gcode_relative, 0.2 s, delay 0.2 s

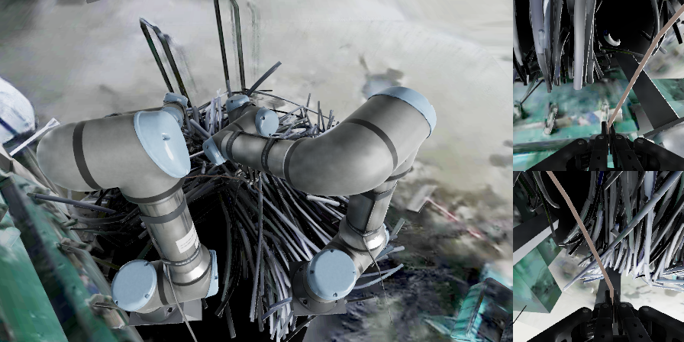R 341 -66 280, -49 -14 -86, 53 -83 -17, 5. L 379 274 271, -57 30 -77, -65 -74 19, 5. Camera -129 -45 1164, 52 -3 -86, -5 -100 1

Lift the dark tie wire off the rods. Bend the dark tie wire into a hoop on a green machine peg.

T1 G91 G1 X2.3 Y11.0 Z-0.1 A-1.4 B1.3 C-3.3 S0.4
T2 G91 G1 X0.6 Y2.9 Z-0.4 A1.5 B1.3 C4.2 S0.4
